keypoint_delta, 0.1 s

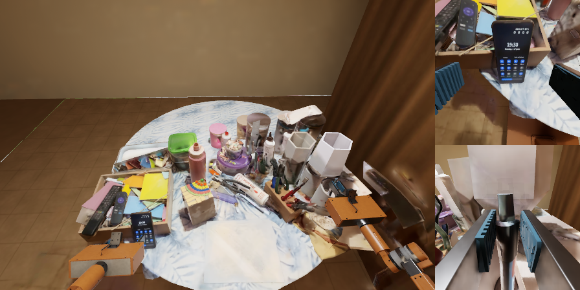R 459 672 489, -10 7 99, 99 3 10, 22. L -299 682 282, -3 70 71, 100 0 5, 88. Base. Camera 852, -1 68 73, 100 1 0

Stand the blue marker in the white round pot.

R500499500483499499517500502 L500500500 B500500500
